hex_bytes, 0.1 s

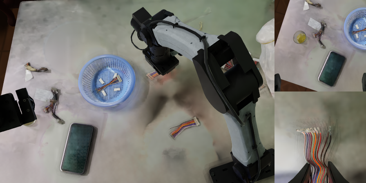R -12 824 391, 0 100 -1, 60 -1 -80, 21. L -343 542 177, -15 88 45, 96 2 28, 98. Camera 864, -10 93 36, 99 11 0

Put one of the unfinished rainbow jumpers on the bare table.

7FF7FF822800800800E4F800800800800800800000
